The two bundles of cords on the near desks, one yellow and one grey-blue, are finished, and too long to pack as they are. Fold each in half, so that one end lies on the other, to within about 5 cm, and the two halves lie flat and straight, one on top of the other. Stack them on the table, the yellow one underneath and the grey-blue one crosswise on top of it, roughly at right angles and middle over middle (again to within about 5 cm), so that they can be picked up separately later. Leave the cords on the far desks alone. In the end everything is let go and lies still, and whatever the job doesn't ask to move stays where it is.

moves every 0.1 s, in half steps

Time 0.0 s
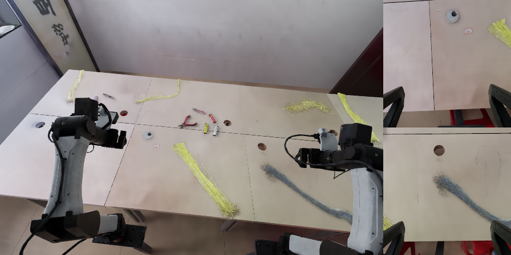C551 R620651336504588548600500491098 L429653355504589545599502489098

L523506500497492499485
L546512497495486498485
L586526495490474497492
L606536492487460499500
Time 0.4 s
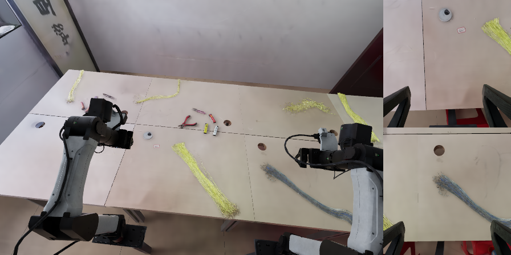C551 R620651336504588548600500491098 L437655355504590543599501490084

L619546491487450499500
L617556494485440499500
L615566493485436501500
L615570493485436501500
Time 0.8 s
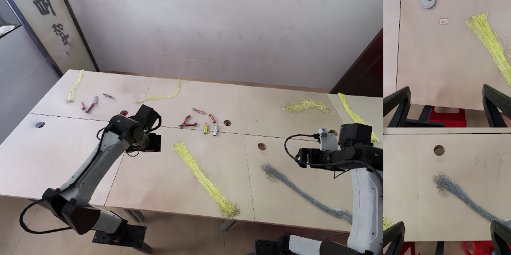C551 R620651336504588548600500491098 L465664353498594534600500507084

L613566493490438502500
L614560495492440501500
L614560497496444500500
L616564494496446500500
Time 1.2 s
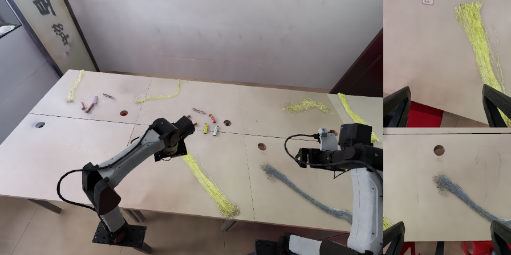C551 R620651336504588548600500491098 L487677353491596527596501529084

L615570493494450500500
L615574493494452500500
L610582492494456500500
L606590487491460499500
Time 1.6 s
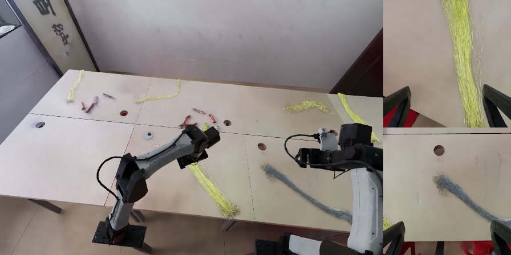C551 R620651336504588548600500491098 L506688353488597523589500545084

L601600485491464499500
L599608484491466499500
L580614485491472499500
L565616486494476500500
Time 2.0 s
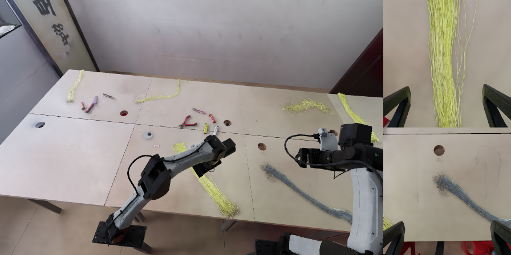C551 R620651336504588548600500491098 L524706352487598518582500557084

L534594489494482500500
L521574492496488501500
L506540493498492501500
L496526491497496503500
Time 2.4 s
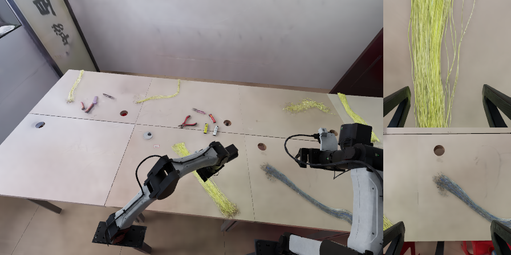C551 R620651336504588548600500491098 L530717352489598517578498563084

L489522487495498508500
L488516485495500508500
L485516484493500509500
L485516484493500509500
L484516485494500511500
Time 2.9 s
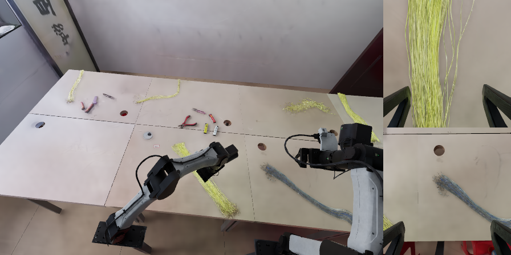C551 R620651336504588548600500491098 L530718352490598517577497563084

L484514487494500511500
L487512488495500508500
L492504495
L497496499
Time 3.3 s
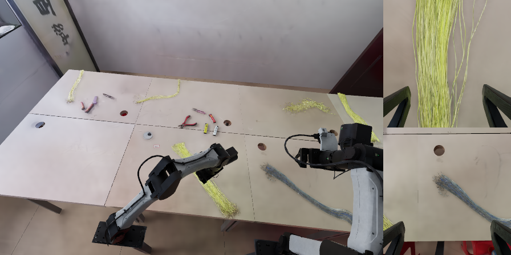C551 R620651336504588548600500491098 L528720350485598514577503563084

L500494500
L501494502
L501496502
L503496501
L503496503
L503496503
L503496503
L503496501
L503496503
L503496501
L503496501
L503496501
L503496501
L503496501
L499500498
L498504494503500497500
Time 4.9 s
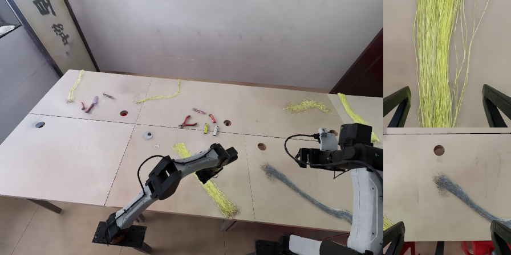C551 R620651336504588548600500491098 L528720350485598514577503563084

L496508489
L495502487
L503490492506500493500
L504486494505500492500
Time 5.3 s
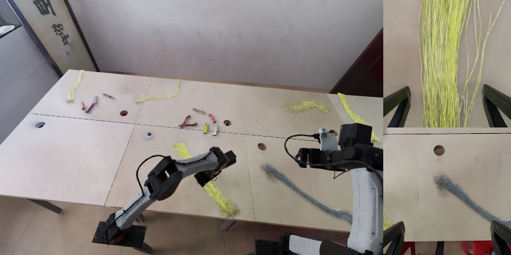C551 R620651336504588548600500491098 L526724348483598513577505563084

L502488493506500493500
L499492492504500494500
L499496487
L501494491
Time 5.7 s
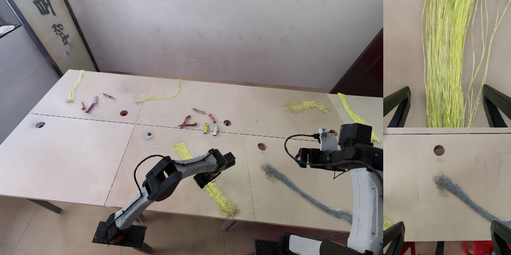C551 R620651336504588548600500491098 L526725346484598514577504563084

L502496495
L504498500
L503498501
L503502501
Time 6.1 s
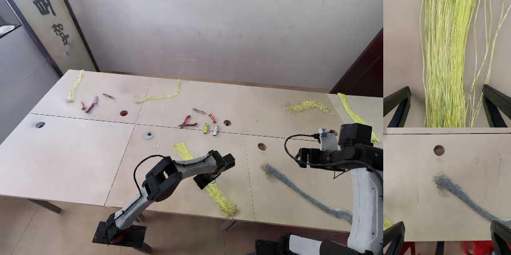C551 R620651336504588548600500491098 L526727346485598514577503563084

L502504499
L500506500
L499510498
L499516498
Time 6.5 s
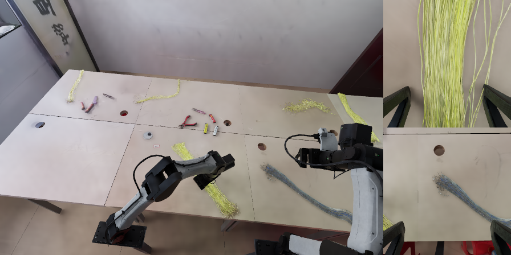C551 R620651336504588548600500491098 L526727346486598515577501563083

L499520498
L500500500
L500500500
hold
hold
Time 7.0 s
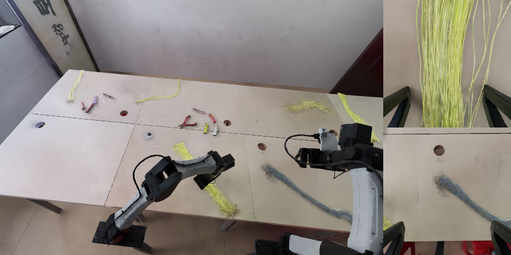C551 R620651336504588548600500491098 L527727346487598515577500564083

L500500500500500500460
L500500500500500500460
L500502500500500500460
L500502500500500500460
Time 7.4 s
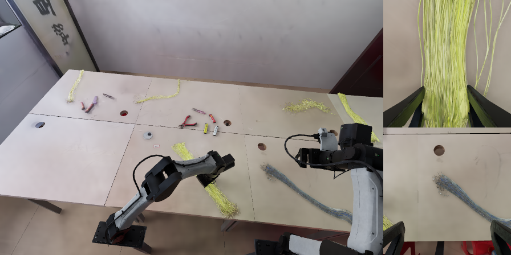C551 R620651336504588548600500491098 L526727346487598515577501564046

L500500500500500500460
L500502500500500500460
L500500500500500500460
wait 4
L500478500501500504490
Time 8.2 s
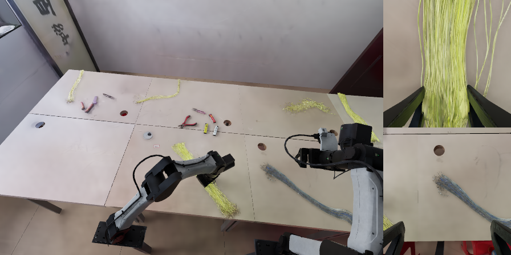C551 R620651336504588548600500491098 L526727346487598515577501564046

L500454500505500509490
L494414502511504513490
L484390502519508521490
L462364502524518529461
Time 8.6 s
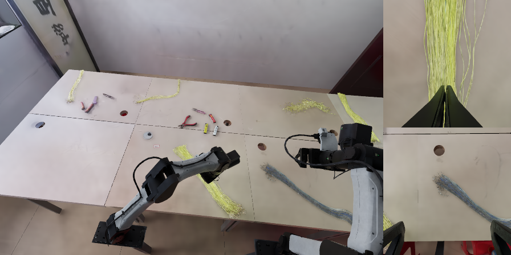C551 R620651336504588548600500491098 L530715347486597521579498562002

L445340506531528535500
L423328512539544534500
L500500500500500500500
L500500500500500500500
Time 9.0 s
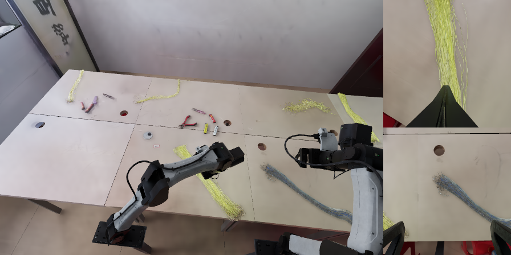C551 R620651336504588548600500491098 L527698347484593533585496552000

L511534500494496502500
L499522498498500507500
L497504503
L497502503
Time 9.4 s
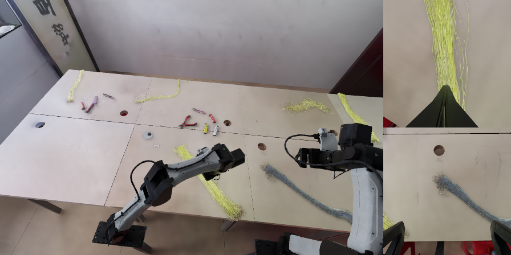C551 R620651336504588548600500491098 L528702347482593531585498553000

L497502503
L501520497491494504540
L505540492482488503540
L510566486477486500540
L507586478476484498540
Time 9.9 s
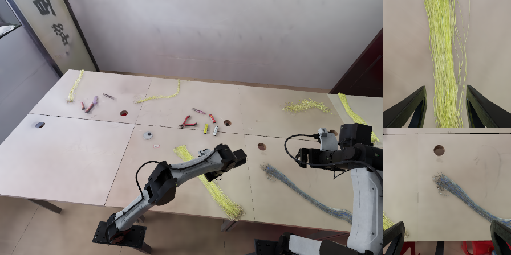C551 R620651336504588548600500491098 L530706345482595525583500556056

L503590480479484495536
L505594485482484492517
L507584495486486492500
L509574501493490492500
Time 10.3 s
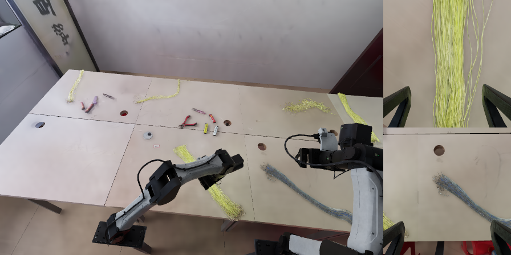C551 R620651336504588548600500491098 L530716342482597517580504560083

L506552504496494495500
L501538504497496497500
L500524504
L495520504
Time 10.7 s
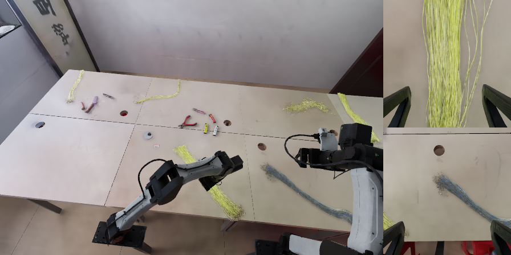C551 R620651336504588548600500491098 L532721342486598516579501562083

L492520501
L490518502497496503500
L490516502
L492512501
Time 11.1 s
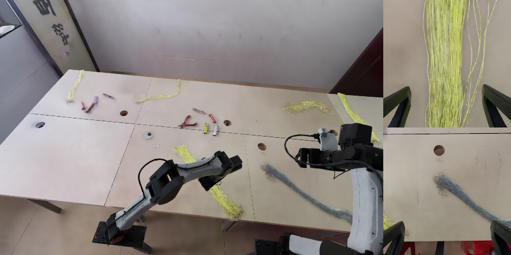C551 R620651336504588548600500491098 L532722343485598516578502562083

L496508500
L499504498
hold
hold
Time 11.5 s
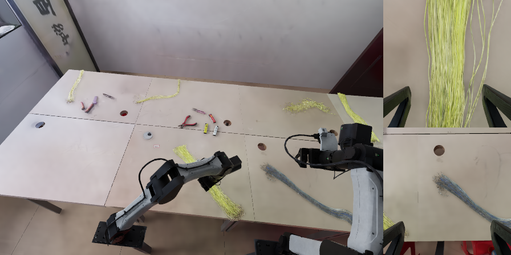C551 R620651336504588548600500491098 L531723343484598515578503563083

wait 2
L500506500
L500512500
L500514500499500498500
L500518500
L501518502
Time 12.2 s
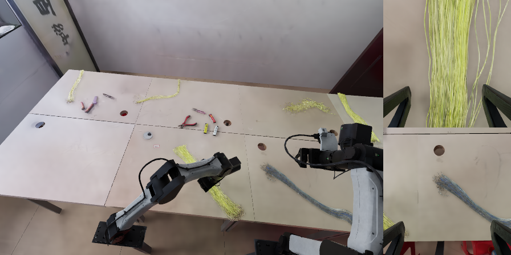C551 R620651336504588548600500491098 L530725342484598514578504563083

L503516503
L504516505
L502518506
L501518504
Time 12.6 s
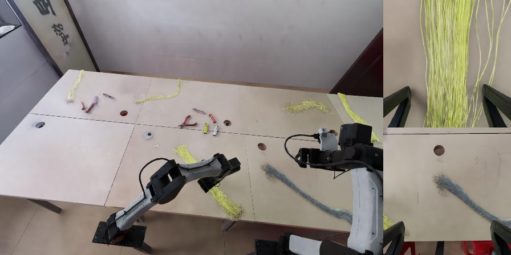C551 R620651336504588548600500491098 L531727342485598514578503563083

L500500500
hold
L500498500
hold
L500498500500500500460
L500498500500500500460
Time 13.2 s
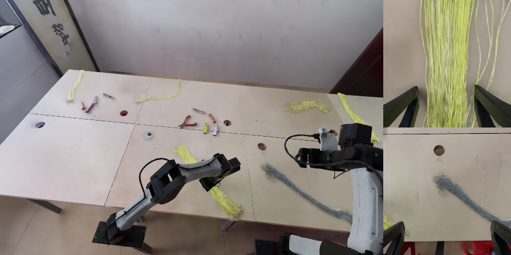C551 R620651336504588548600500491098 L531727342485598514578503563056

L500498500500500500460
L500498500500500500460
L500498500500500500460
L500498500500500500460
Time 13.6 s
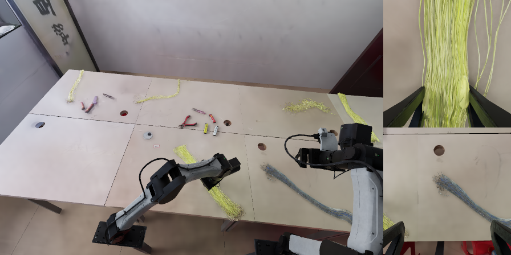C551 R620651336504588548600500491098 L531727342485598514578503563046

L500498500500500500460
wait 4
L496478501503504503490
L493458503508506503490
L485420506514514510490
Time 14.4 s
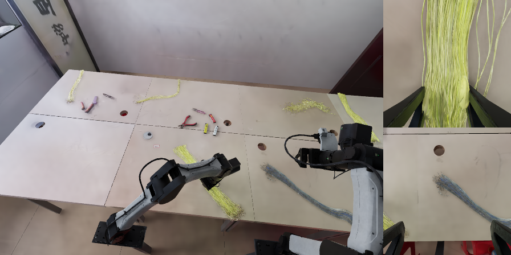C551 R620651336504588548600500491098 L530727342484598514577504563046

L481382512521522511490
L470336522533536513490
L460304524540548515490
L447290523544562515490
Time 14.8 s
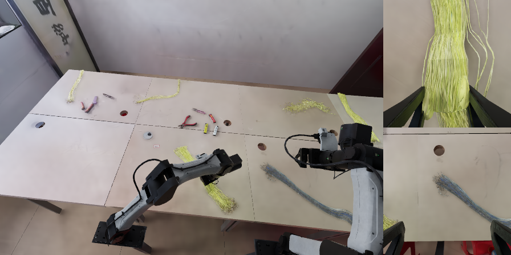C551 R620651336504588548600500491098 L526710344480594527586504551046

L437292526549572516490
L423318527549582516490
L419342529550586513490
L427368532549590505490
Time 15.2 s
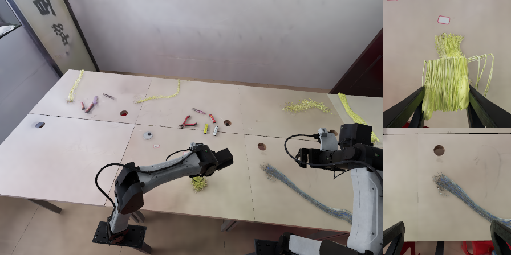C551 R620651336504588548600500491098 L512686344489587548599504516046

L438378534549592499490
L440392540548592490490
L441400537546594487490
L445416525540598482490
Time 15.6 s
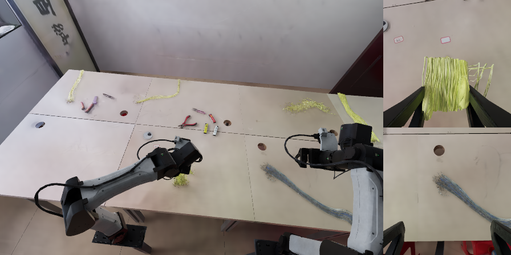C551 R620651336504588548600500491098 L495675347512580559597503475046

L448424515537602479490
L451440501535604478490
L451450489533608479490
L464462477529602480490
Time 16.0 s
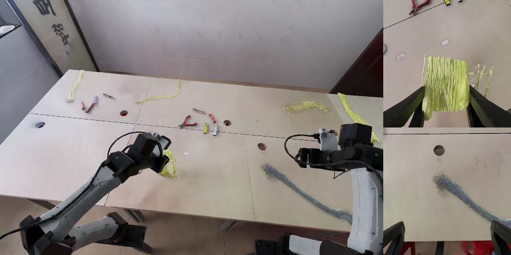C551 R620651336504588548600500491098 L477673348539575553582498442046

L473466469527596481490
L495474464524584484490
L503476463522570485490
L516474470521552488490
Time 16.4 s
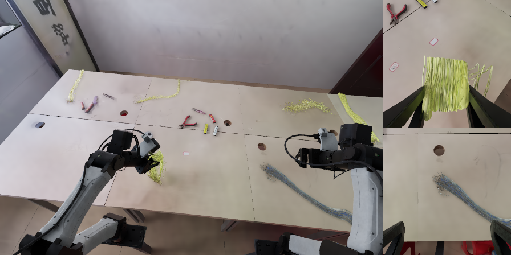C551 R620651336504588548600500491098 L470673345556572541563496422046

L523474481519536488490
L522474491520524490490
L519474499518516491490
L516474502516512492490
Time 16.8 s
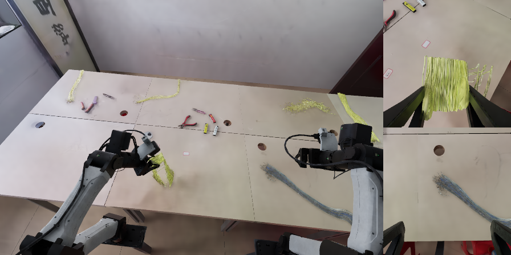C551 R620651336504588548600500491098 L471672342562570535553496415046

L514474503516510492490
L510476505514508492490
L508478505512504493490
L504484505509502496490
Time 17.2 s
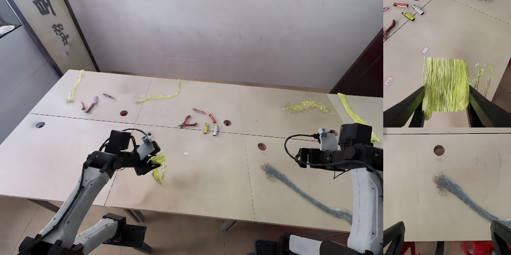C551 R620651336504588548600500491098 L473670343565567536550499413046

L501490504506500498490
hold
hold
hold
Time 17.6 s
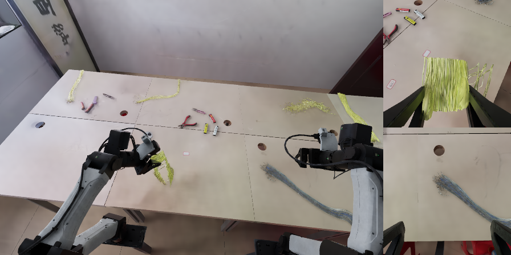C551 R620651336504588548600500491098 L473669343566565537549500413046

hold
hold
hold
hold
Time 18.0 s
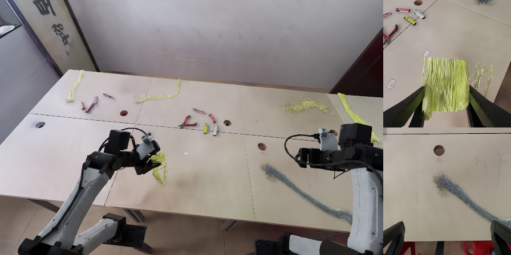C551 R620651336504588548600500491098 L473669343566565537549500413046

hold
hold
hold
hold
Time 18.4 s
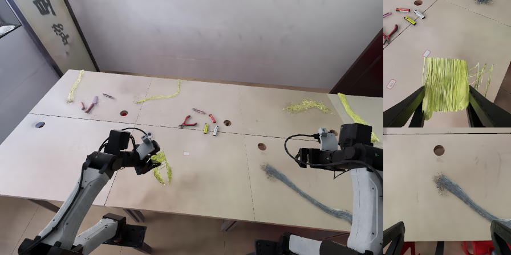C551 R620651336504588548600500491098 L473669343566565537549500413046

hold
hold
hold
hold
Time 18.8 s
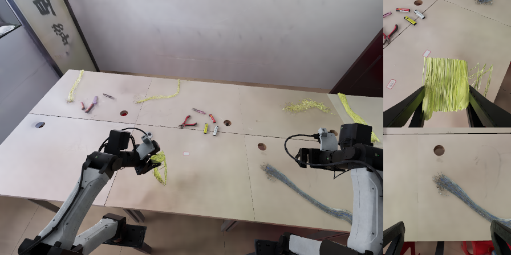C551 R620651336504588548600500491098 L473669343566565537549500413046

hold
hold
hold
hold
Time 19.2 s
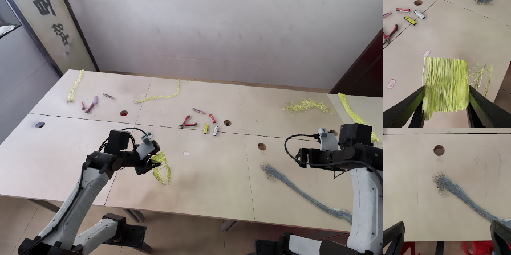C551 R620651336504588548600500491098 L473669343566565537549500413046

hold
hold
hold
hold
